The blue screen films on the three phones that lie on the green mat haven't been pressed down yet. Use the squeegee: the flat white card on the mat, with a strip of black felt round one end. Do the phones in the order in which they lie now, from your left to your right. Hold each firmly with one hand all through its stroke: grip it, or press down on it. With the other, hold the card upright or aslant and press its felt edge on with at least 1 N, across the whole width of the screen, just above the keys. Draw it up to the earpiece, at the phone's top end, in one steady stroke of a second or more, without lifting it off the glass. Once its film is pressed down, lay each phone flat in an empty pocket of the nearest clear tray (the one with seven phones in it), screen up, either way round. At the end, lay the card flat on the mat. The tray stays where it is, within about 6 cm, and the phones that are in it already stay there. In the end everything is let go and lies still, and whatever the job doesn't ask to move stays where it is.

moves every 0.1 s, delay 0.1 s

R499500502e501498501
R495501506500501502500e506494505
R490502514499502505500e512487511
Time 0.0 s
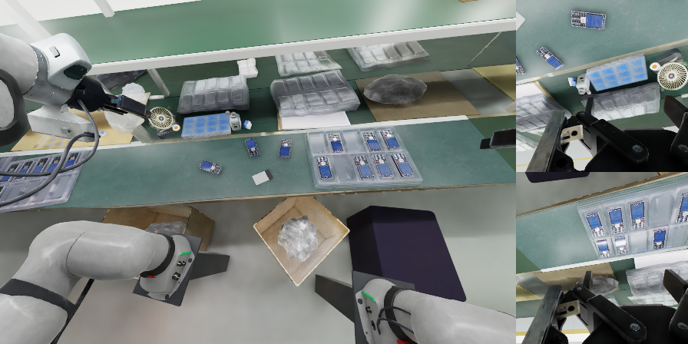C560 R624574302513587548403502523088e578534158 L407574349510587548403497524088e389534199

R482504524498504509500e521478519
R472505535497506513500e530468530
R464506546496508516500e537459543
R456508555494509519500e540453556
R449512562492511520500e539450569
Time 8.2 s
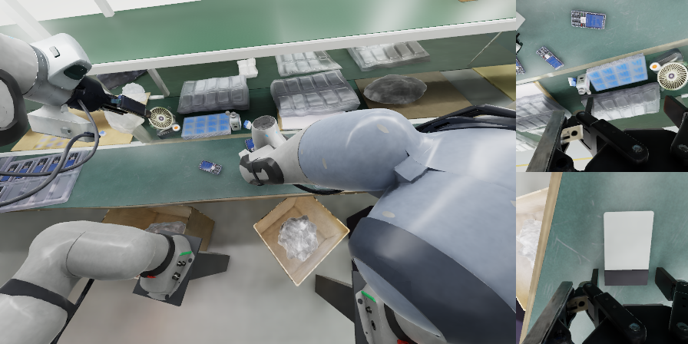C560 R499673342500600500462500593072e545536260 L407574349510587548403497525088e388533200

R500500500500499500460 L558522518498528515482
R500500500500500500460 L576529527498537519500
R501501499500500500460 L587535532497543522500
R501501500500500500460 L590537536497545523500
R500491500500500500460 L590535537497546522500
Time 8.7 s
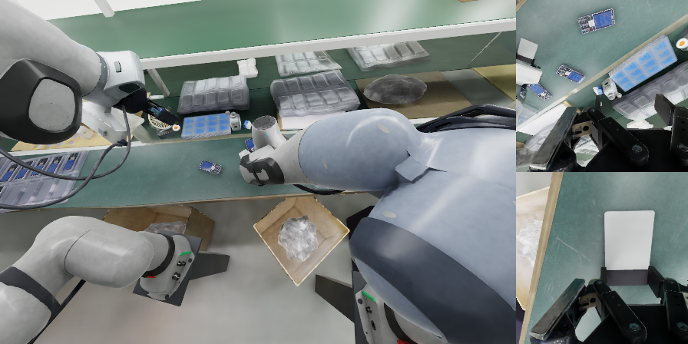C560 R499673342500600500462500592054e545536260 L429582352511589544421481558070e384525211

R500482500 L590533539497547521500
R507468504497499505490 L591533536498548520500
R516457507493497509490 L591534533499548518500
R535460515485494521490 L592536527502549516500
R550467522478492533490 L592537521503549514500
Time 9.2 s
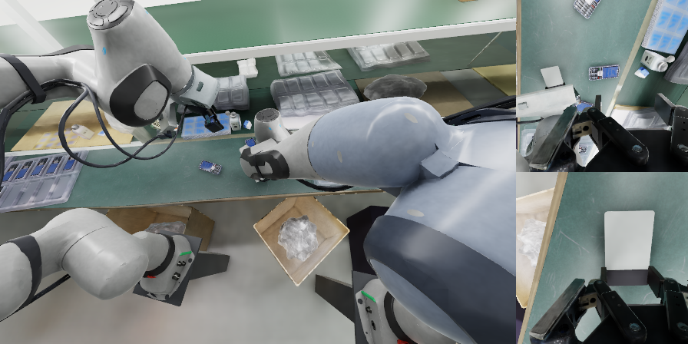C560 R501666344495600497459501591054e550533261 L463596360513593535474469592070e390510241

R560475529475491541490 L591539512506549511500
R564481535475491544490 L591540506508549509500
R557484540477492546490 L589542496512549506500
R547487543478493547490 L588544489514548503500
R532496542482494540490 L586545483516547502500
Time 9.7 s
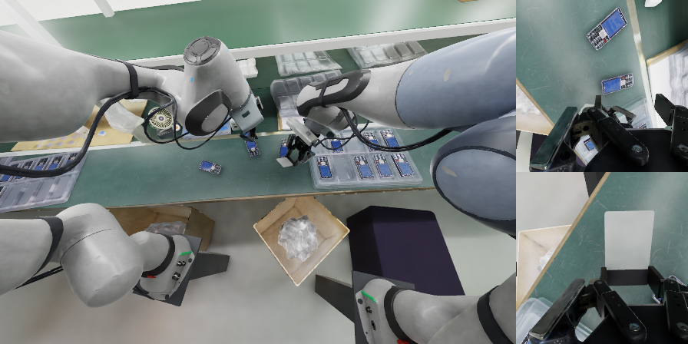C560 R528654350450580467447502585054e574533274 L497612359523592532536461585070e405508263

R521504539485495534490 L585547479517545501500
R505509530491497522490 L573551489514536501500
R493509522495498513490 L563555501511526501500
R487506515498499506490 L547550515508515501500
R486500511499499503490 L536545523505509501500
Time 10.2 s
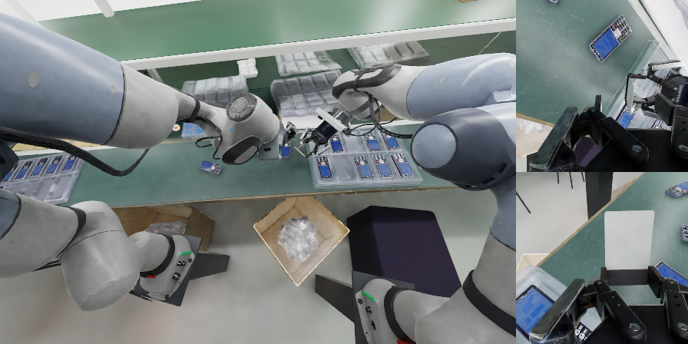C560 R539654357429554455444495583054e589550289 L523631351539586532569450552070e422513276

R489497509 L526532522503504500500
R494498508 L519521518
R497501508 L513509512
R498504506 L509500508
R500505504 L506496505
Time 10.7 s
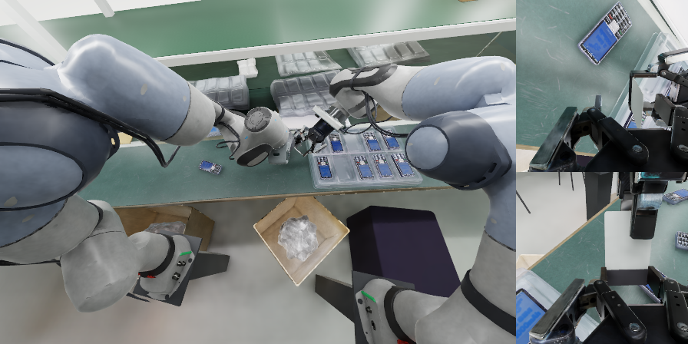C560 R536653359429553454442493582054e588552290 L530644356539586532572450547070e434520286

R501503502 L505495504
R501500501 L503496503
R502498501 L503497503
R501497500 L503497502
R501497499 L502498501
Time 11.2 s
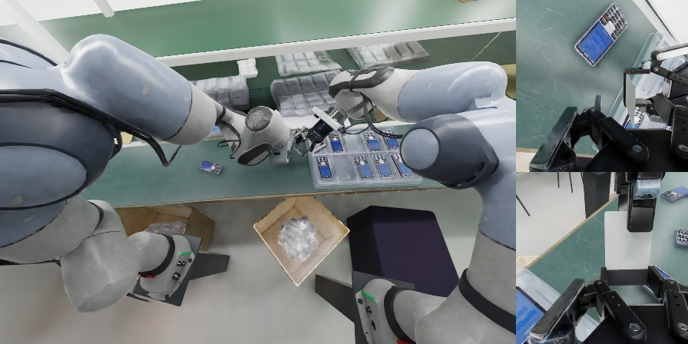C560 R536654360428552454443495582054e588555291 L531643356540586533573449546070e434520286

R500498499
R500498498
R500498498
R500498498
R500499498
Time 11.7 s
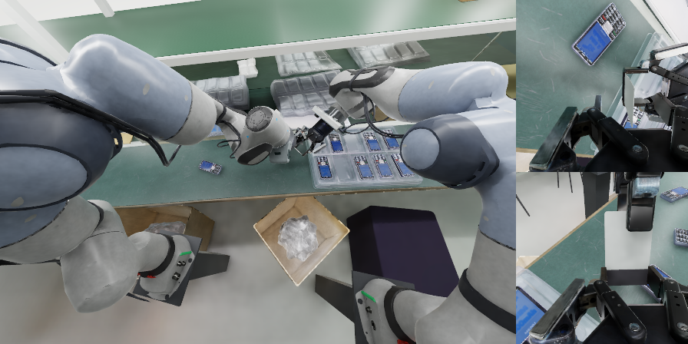C560 R536654361428552454443495582054e588555291 L532642357540585533572448546070e435520286

R500499498
R500499498
R500499498
R500499498
R500499498
R500500498
R500500498
R500500498
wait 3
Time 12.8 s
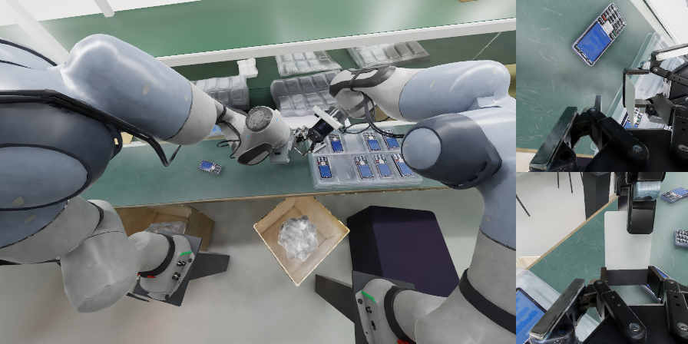C560 R536654360428552454443495582054e588554291 L532642357540585533572448546070e435520286

hold
hold
hold
L500500500500500500460
L500500500500500500460
L500500500500500500460
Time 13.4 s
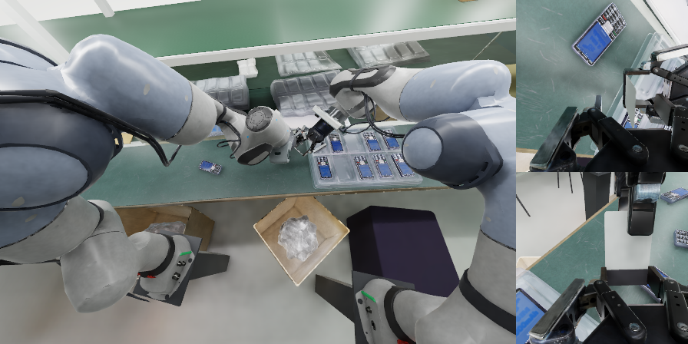C560 R536653360428552454443495582054e588554291 L532642357540585533572448546061e435520286

L500500500500500500460
L500500500500500500464
L500500500500500500471
L500500500500500500486
hold
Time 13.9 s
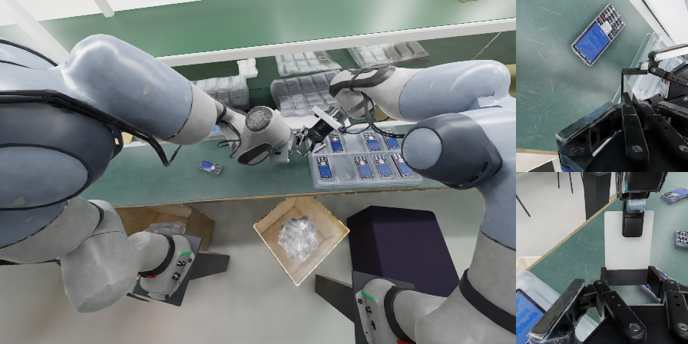C560 R536653360428552454443495582054e588554291 L532642357541585533572448546003e435520286

hold
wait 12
R501501501500500500523
R501501501500500500523
R501501500500500500523
R501500500500500500517
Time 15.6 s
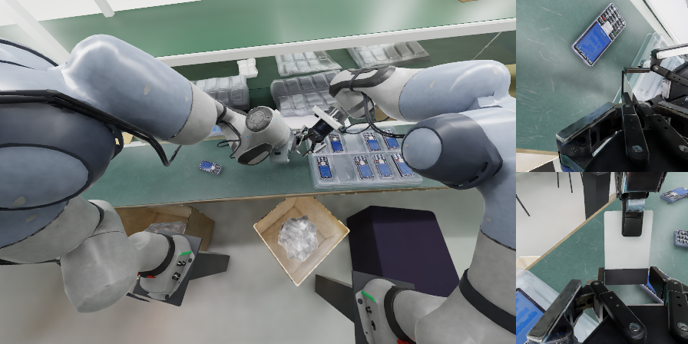C560 R536654360428552454444495582066e588554291 L532643357540586533572448546003e435520286

R499499498 L501497501
R498499498 L502496501
R498499498 L502495501
R498499498 L502495501
R498499498 L502495501
R498499498 L502495501
R498499498 L502496501
R498499498 L501496501
R504495502 L501497500
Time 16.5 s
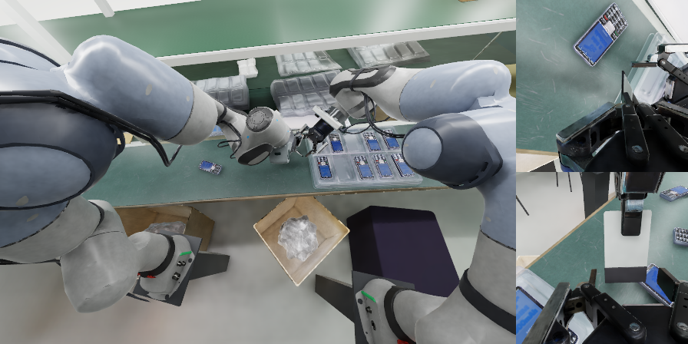C560 R536654360428553455444495583077e588554291 L532643357540586533572449546003e435521286

R511492506 L500498500
R517487511
R523484515
R524486516 L485499509500497500498
R522489514 L472499519500494500498
